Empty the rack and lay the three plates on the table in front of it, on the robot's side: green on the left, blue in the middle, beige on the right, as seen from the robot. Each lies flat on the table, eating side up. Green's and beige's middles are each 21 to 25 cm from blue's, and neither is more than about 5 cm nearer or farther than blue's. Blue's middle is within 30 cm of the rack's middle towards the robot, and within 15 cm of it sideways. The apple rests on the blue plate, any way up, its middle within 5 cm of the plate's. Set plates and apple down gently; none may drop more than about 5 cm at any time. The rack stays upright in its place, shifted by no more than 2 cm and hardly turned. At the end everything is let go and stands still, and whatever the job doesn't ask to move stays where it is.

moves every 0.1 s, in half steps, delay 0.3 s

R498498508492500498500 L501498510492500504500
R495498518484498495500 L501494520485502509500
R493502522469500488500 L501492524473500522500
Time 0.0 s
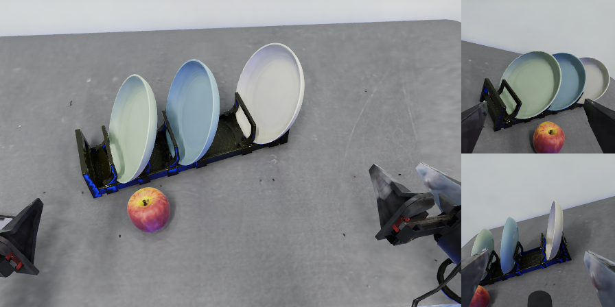C551 R550593323459507591584543534091 L433601317530512595590463476090

R491510519457500483500 L501494522462500534500
R492518507445504481500 L496504506455496545500
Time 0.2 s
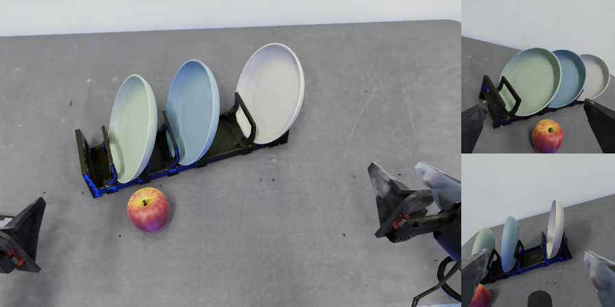C551 R549592323459510590584544533091 L433601318531516594590462477090

R494530498439506476500 L493514492453496553500
R497534488437508474500 L487518481450496557500
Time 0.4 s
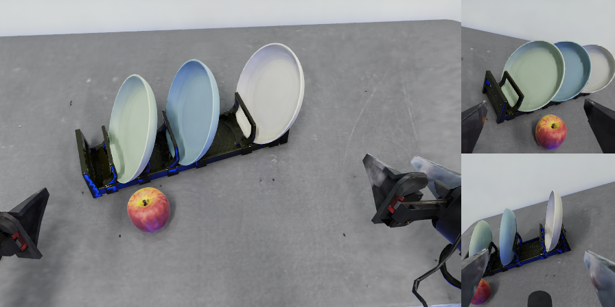C551 R548592325458522588585544529091 L434600320530528591592467480090

R499536484435508474500 L483518477450496559500
R499530482443510474500 L482516475455496555500
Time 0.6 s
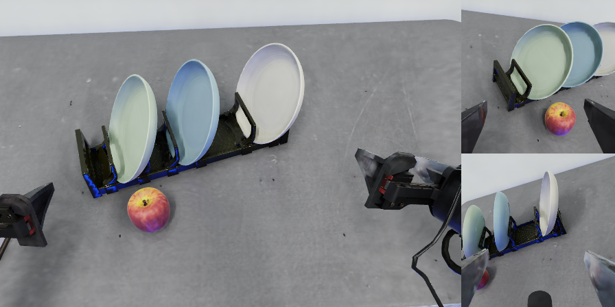C551 R546592326460540583588543522091 L434600321525545586596478484090

R499526482449508477500 L481512477461496552500
R503520486465508484500 L483508481472496536500
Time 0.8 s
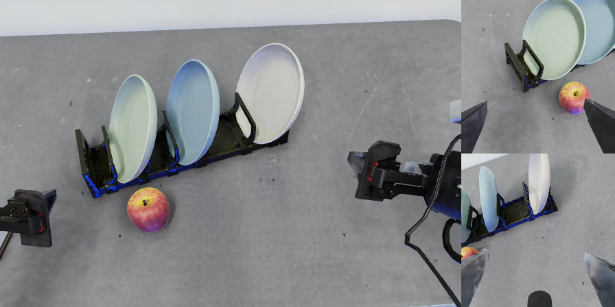C551 R545594325465558573591539512091 L434601319515562577599493487090

R505516490477506489500 L487504487482496525500
R504508494488504493500 L490502493491496511500
